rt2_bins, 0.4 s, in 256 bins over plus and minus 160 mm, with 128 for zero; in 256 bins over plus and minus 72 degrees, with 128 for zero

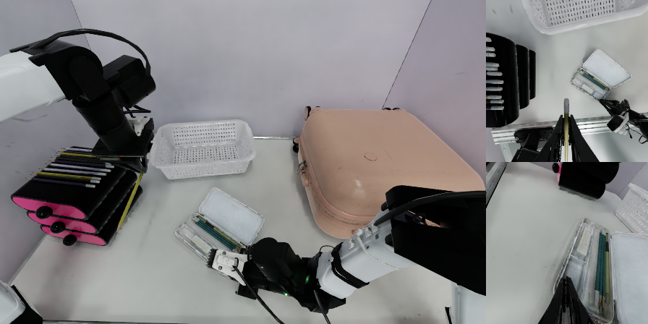R 168 46 26, 36 78 -52, 93 -22 30, 0. L 282 235 253, 19 -7 -98, -5 -100 6, 5. Camera -88 6 601, 75 0 -66, 2 -100 2

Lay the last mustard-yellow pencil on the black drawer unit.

0 127 128 126 127 128 128 255 108 172 139 151 122 57 255
